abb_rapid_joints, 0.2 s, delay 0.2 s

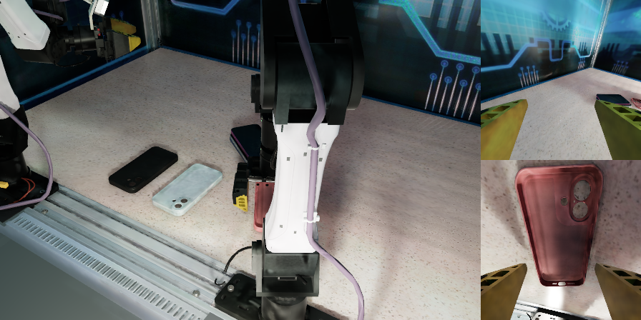R joints 32 85 44 -49 0 5, 191 -188 23, 1 1 -100, 46 -89 0, 92. L joints 23 90 32 54 63 0, 380 303 195, 76 -65 -4, -65 -76 6, 92. Camera -371 -460 556, 70 43 -57, 53 -85 1
T_ROB_R: MoveAbsJ [32.2,84.9,44.1,-48.6,0.3,5.1], vmax, fine, tool0;
T_ROB_R: g_MoveTo 91.6;
T_ROB_L: MoveAbsJ [22.9,89.7,31.8,54.3,63.4,0.0], vmax, fine, tool0;
T_ROB_L: g_MoveTo 92.2;

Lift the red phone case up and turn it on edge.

T_ROB_R: MoveAbsJ [32.2,89.3,44.0,-46.0,0.3,2.7], vmax, fine, tool0;
T_ROB_R: g_MoveTo 92.8;
T_ROB_L: g_MoveTo 93.0;
